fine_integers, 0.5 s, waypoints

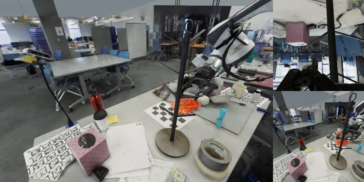R 631 9 256, 6 87 -49, -100 8 2, 68. Camera 428 455 517, 71 -54 -46, -63 -78 -5
63140,910,25612,-15016,16406,8961,6794

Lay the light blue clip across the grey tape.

56156,-9126,21372,-11306,22075,3134,6792
